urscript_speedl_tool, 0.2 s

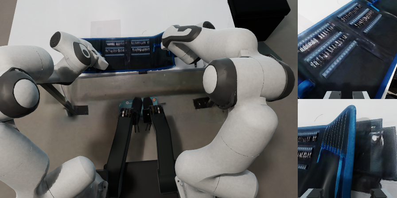R 123 907 639, -38 88 29, 92 34 19, 49. L -259 910 593, 43 87 26, 64 -8 -76, 12. Camera 983, -1 93 37, 100 1 0

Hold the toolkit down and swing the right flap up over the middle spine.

speedl(in_tool([0.001, 0.006, 0.002, 0.01, 0.00, 0.03]), a=5) # right
rq_move(90) # right
speedl(in_tool([0.112, 0.075, 0.123, -0.28, 0.38, 0.72]), a=5) # left
rq_move(246) # left
